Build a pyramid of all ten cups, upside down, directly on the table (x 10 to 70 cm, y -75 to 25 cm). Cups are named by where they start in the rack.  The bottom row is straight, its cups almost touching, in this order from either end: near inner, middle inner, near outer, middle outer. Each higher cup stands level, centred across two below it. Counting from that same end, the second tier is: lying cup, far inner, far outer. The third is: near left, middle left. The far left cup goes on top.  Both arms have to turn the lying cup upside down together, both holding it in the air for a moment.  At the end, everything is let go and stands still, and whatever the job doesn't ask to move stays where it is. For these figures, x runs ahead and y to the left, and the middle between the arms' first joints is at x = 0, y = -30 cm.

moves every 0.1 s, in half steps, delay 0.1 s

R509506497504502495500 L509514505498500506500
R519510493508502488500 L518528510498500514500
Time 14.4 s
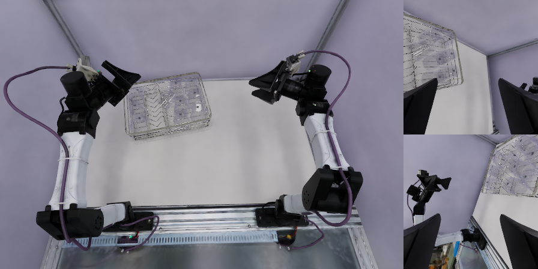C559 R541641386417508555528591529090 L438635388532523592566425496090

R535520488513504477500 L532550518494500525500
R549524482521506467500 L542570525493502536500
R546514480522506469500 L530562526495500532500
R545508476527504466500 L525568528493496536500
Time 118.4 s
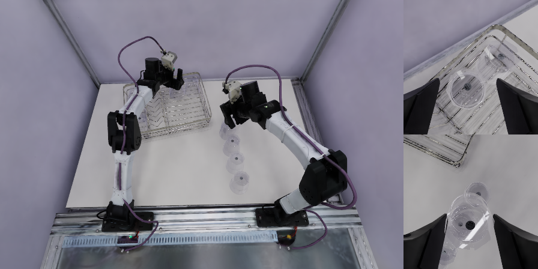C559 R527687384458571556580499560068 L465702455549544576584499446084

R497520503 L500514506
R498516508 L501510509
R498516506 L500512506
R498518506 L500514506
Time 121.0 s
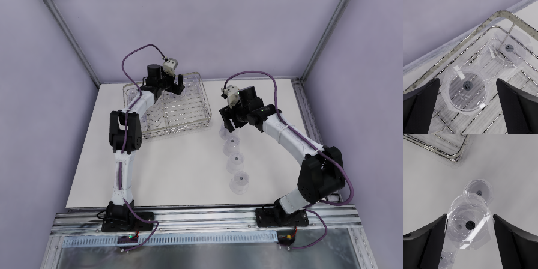C559 R527694385459572556580499560068 L466709456549542577584500446084

R498500499500500500523 L500498500500502500460
R498500499500500500523 L500498500500502500460
R498500499500500500522 L500498500500500500460
L502498499500500500460
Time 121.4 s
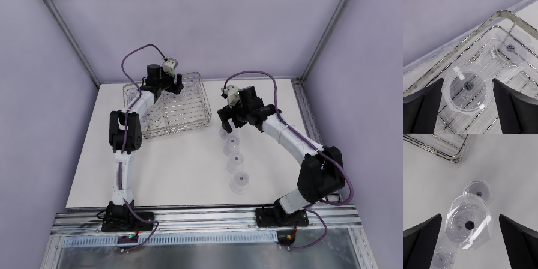C559 R527693386459572556580499560089 L465709456549542577584500446071

R501502496 L502498499500500500460
R501502496 L502498499500500500460
R501502496
R501480496 L502486488
R501458496 L501474475
R510422495499502502500 L501438475
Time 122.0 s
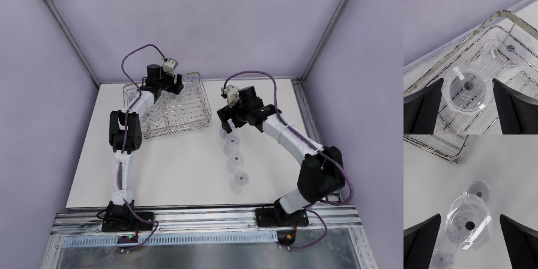C559 R527692385459572556580499560089 L465709456549542577584500446071

R519394493503502503500 L499402475
R548408481505504504500 L500376479
R572428470506506506500 L502352486
R570454469505506506500 L503358490509500499490
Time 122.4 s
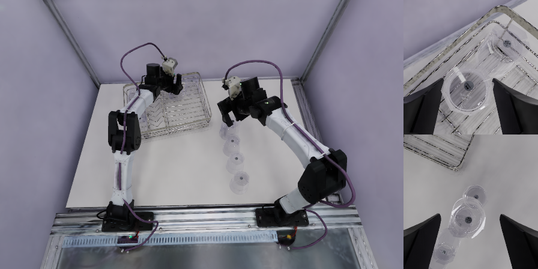C559 R529679386459569559581498559089 L465705454548546574584498446071

R573462468508504507500 L503354490511500497490
R569474467508500507500 L510370467509500499490
R580480464508500509500 L520378448509498499490
R590470467514502510500 L527380431509498499490
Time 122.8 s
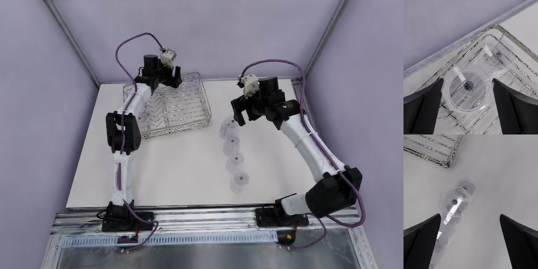C559 R541674383460564565584498554089 L465695453548546575585498447071

R559472472512498510500 L521396444509496497490
R552472472512496510500 L536412436509496497490
R552474474512494510500 L542438425507494496490
R569476473511498512500 L544458409505492497490
